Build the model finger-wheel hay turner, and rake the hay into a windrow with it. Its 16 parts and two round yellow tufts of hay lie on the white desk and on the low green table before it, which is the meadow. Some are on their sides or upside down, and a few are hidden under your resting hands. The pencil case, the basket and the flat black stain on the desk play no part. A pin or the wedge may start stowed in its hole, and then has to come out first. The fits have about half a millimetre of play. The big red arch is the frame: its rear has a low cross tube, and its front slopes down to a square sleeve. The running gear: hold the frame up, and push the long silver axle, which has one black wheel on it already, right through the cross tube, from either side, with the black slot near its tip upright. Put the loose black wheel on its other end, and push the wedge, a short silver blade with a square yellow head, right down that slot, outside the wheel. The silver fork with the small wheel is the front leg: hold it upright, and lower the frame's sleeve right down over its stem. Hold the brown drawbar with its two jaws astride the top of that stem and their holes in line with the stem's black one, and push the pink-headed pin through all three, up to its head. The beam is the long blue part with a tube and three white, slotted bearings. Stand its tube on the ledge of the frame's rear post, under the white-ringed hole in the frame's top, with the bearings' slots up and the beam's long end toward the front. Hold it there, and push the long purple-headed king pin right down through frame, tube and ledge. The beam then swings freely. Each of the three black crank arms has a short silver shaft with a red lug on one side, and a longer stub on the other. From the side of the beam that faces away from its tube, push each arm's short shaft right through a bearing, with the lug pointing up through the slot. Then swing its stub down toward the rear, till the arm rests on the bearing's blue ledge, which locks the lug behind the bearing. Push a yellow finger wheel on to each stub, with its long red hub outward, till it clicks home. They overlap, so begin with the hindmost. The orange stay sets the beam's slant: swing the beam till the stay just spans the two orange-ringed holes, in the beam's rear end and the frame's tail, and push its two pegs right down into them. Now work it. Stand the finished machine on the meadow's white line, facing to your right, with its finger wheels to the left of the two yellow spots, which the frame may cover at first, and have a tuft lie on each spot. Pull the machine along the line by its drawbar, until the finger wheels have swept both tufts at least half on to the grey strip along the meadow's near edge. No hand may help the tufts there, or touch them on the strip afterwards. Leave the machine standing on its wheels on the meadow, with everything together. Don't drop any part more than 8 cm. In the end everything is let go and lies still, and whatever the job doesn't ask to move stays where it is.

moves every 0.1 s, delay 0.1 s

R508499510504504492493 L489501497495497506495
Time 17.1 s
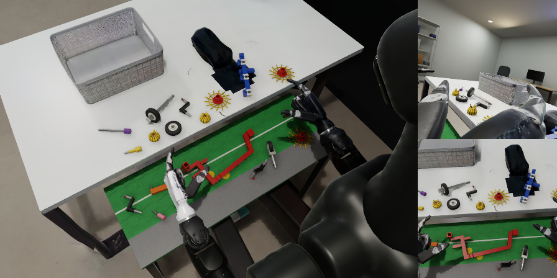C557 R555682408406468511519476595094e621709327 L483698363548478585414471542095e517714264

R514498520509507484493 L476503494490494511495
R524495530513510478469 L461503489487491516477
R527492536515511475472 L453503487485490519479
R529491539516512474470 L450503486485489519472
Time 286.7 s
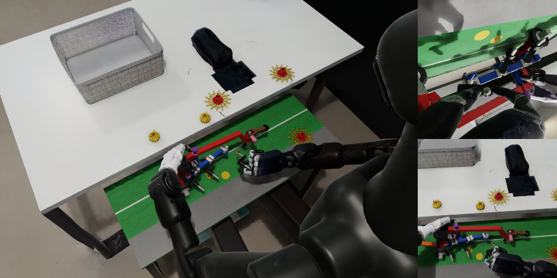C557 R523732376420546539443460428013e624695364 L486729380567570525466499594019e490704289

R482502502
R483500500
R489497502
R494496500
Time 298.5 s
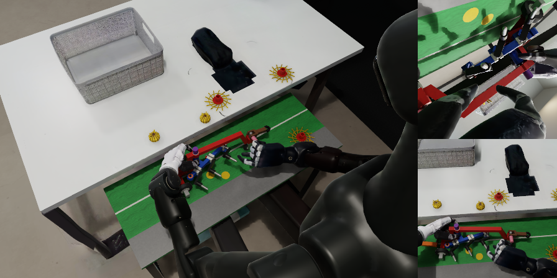C557 R525724381414535538448437442024e622702351 L486729381567570524467499595019e490704289

R522495499475508513500
R518495498475508513500
R515496499474508514500
R512496497474508515500
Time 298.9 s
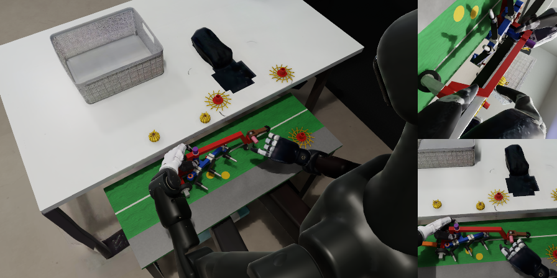C557 R533721383413533537456415470024e626705344 L486729381567570524467499595019e490704289

R509497498474508514496e501506479
R507497497473507514500e500505479
R506497499474507514495
R506497500474508515500
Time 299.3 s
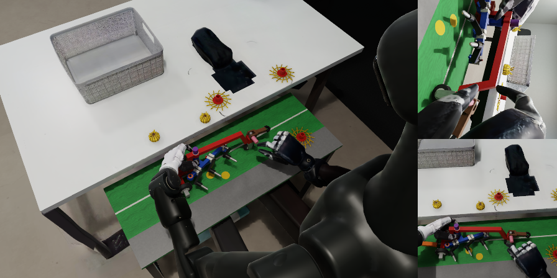C557 R538719385411528535474404509024e627707335 L486729381567570524467499595019e490704289

R503499498473507515500
R502500498473506515500
R501499498473506515494
R501499498473506515494
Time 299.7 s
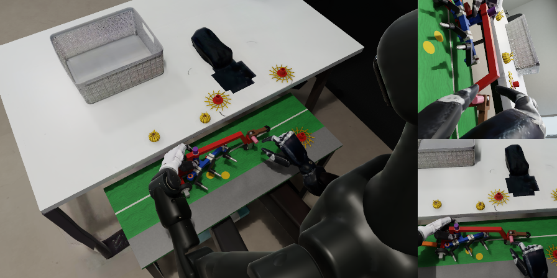C557 R540718387409523535496411546020e624709326 L486729381567570524467499595019e490704289

R500499498474505515495e495501481
R499499498474505515500e495501483
R500500501474505514500
R500499501474506515500
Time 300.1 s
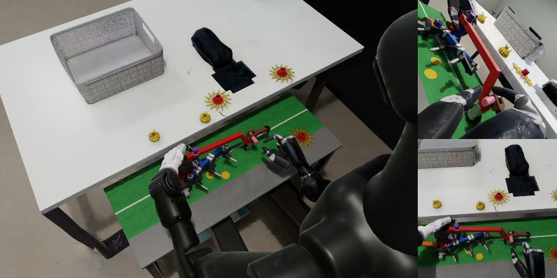C557 R541718387407517534516436575012e622709318 L486729381567570524467499595019e490704289

R498499500474505516500
R497499500474505517500
R496499501474505516500e489499488
R494499500474504517500e490499491
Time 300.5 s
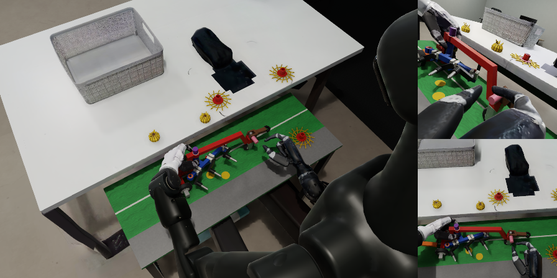C557 R542719389407510536533474591012e617709311 L486729381567570524467499595019e490704289

R493498501476503517500
R494499502476503517500
R490500499475502517490
R488501499474502517490e488499500
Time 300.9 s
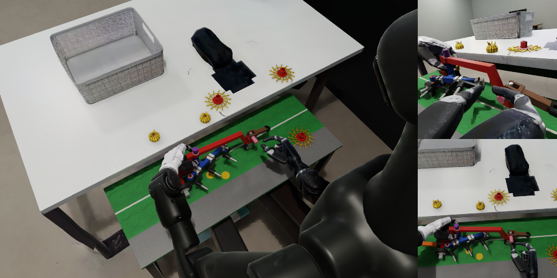C557 R540720390408501538538516591006e613709308 L486729381567570524467499595019e490704289

R487502498474501516500e491500505
R488503501476500514500
R488504503475501515500
R483505499474501516500e506503529
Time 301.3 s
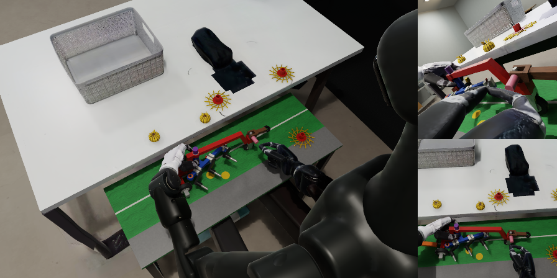C557 R537724389409496542532558575000e610708309 L486729381567570524467499595019e490704289

R484506503477500513500
R491509510478501511500
R485511507476501513500
R480512504476501514500
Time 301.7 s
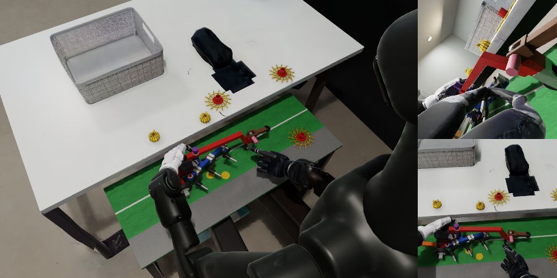C557 R531728389412492546516588546000e609709317 L486729381567570524467499595019e490704289

R476514504477501513500
R472515501477501513500e484497521
R471510502484501511500e487496523
R476505508491500506500
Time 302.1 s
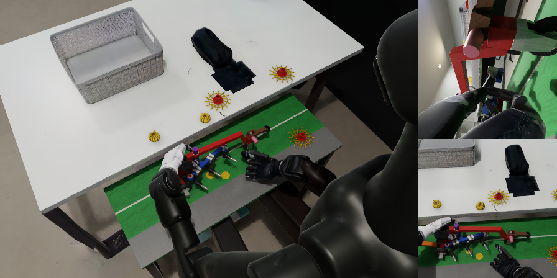C557 R523735389414492551498599513000e605708324 L486729381567570524467499595019e490704289

R486501507496500503500
R493496504
R496497500
R497499499
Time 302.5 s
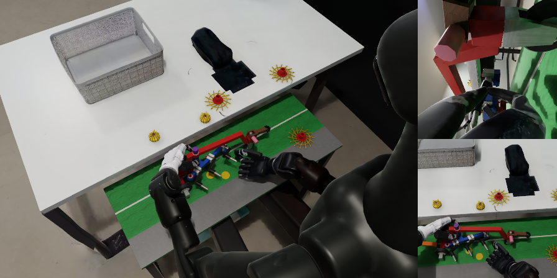C557 R519736391415491552495600508000e602707328 L486729381567570524467499595019e490704289

R497499499
R498498499
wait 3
R497501500
R495501499
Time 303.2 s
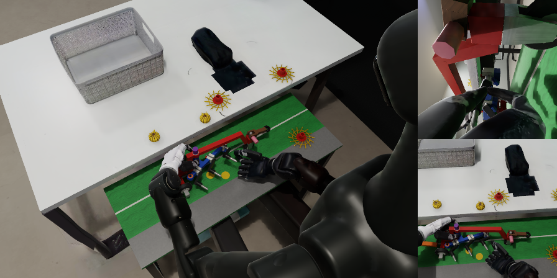C557 R518736391415491552494600508000e602707329 L486729381567570524467499595019e490704289

R493500501
R493499503e505498517
R493498504e507498522
R498499511
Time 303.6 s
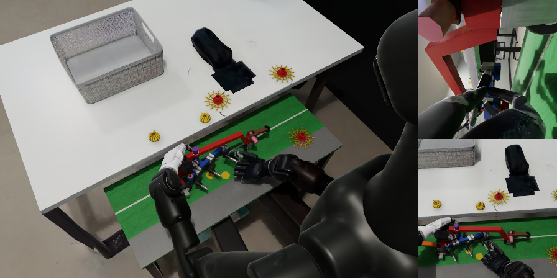C557 R514736389415490551492600506000e601707331 L486729381567570524467499595019e490704289

R501501515
R496500509
R495498507e503496519
R494497507e503496521
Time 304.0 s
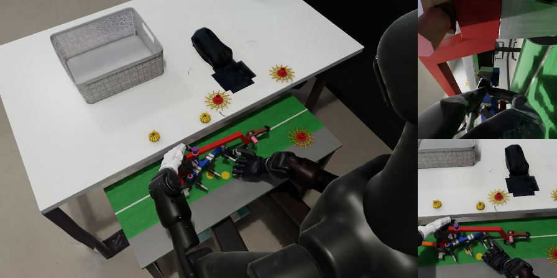C557 R512736391415491552493600505000e601706336 L486729381567570525467498594019e490704289

R499497510
R503498511
R502499504
R502500502
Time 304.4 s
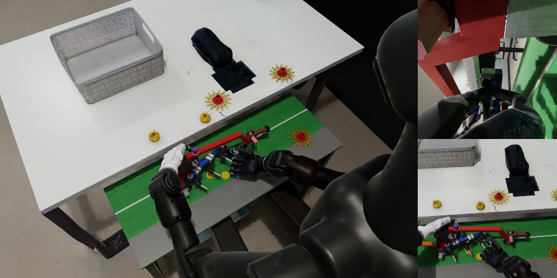C557 R511736393415491551494600507000e601705339 L486729381567570525467498594019e490704289

R501500502
R501500502
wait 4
R507499496
R513500492
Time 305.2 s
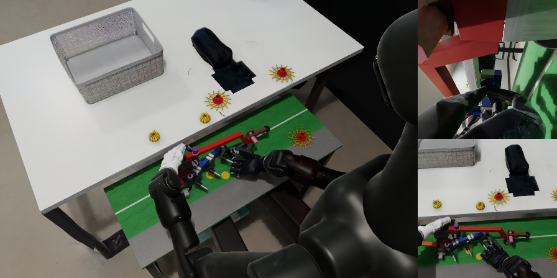C557 R512736393415491551494600507000e602705339 L486729381567570525467498594019e490704289

R520499490502500499500
R524501488504500498500e528505495
R531494487514498497500e538505494
R540488491522497495500
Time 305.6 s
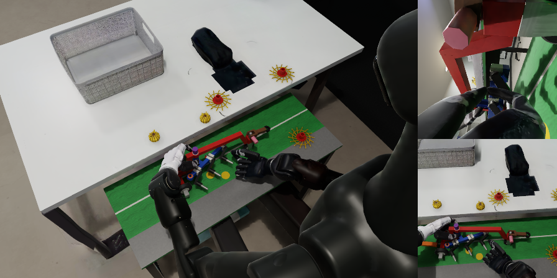C557 R518731388413485548493598518000e612707337 L486729381567570524467499594019e490704289

R545488495526497495514
R544490493527495494506
R542494497527494493500
R540495501528493493500
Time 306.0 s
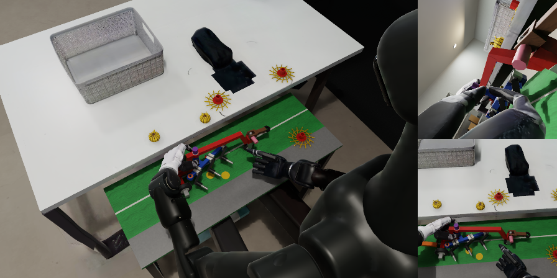C557 R530724387410474536495586551004e625707336 L486729381567570524467499594019e490704289

R538497504527492492507
R536498506527491491507
R534498508527489490508
R532499509526489489508
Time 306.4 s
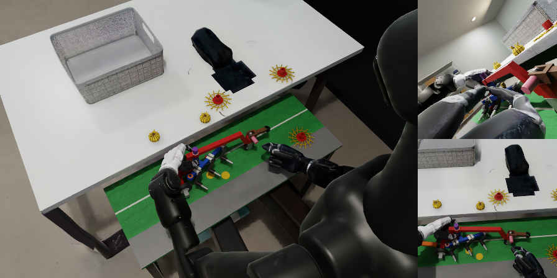C557 R542720387405472512492560580005e640703340 L486729381567570524467499594019e490704289

R531500511526488488510
R529499512526488488508
R529500514525487487509
R528500515524487486508e521480519
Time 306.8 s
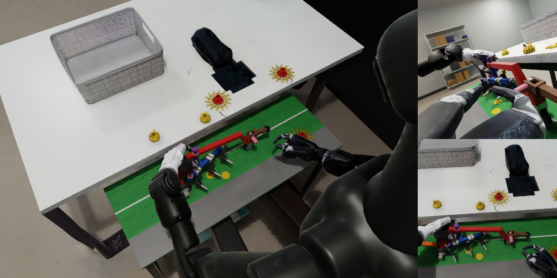C557 R552719388402486486483529594013e650696348 L486729381567570524467499594019e490704289

R527501517524487484509e519479519
R525503515523487484508
R524504514522487483509
R524501518523487483507
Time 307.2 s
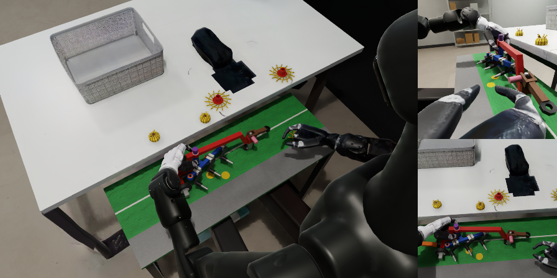C557 R560720392407513466466503594021e657688356 L486729381567570524467499594019e490704289

R523501519522487482507
R522501520522487481506
R521502521521488481506
R521503522521489480505e506475519
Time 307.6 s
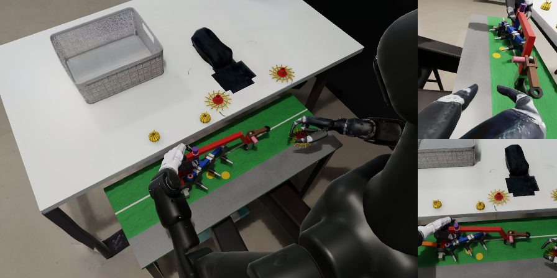C557 R568722397422547458447487584026e661678365 L486729381567570524467499594019e490704289

R520504522521489479505
R518505520520489479500
R516506521519491479500
R514507523519492479500
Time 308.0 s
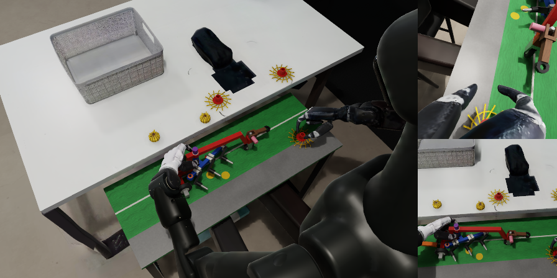C557 R578727404452581466428486568027e662669373 L486729381567570524467499594019e490704289

R512510523519492478500
R510512523519492478500
R506516525518494479500
R503521525518495479500
